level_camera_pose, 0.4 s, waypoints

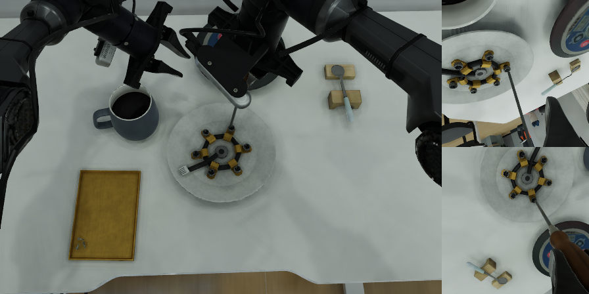R 48 594 386, -7 99 9, -77 -11 63, 21. L -62 693 467, 63 78 4, 37 -34 86, 29. Camera 863, 2 91 41, 100 -2 0
R512649347493599509423489563021 L484673367563578504537466586029

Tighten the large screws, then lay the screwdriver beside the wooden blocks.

R512651346494600508423491563010 L484673367563578504537466586030
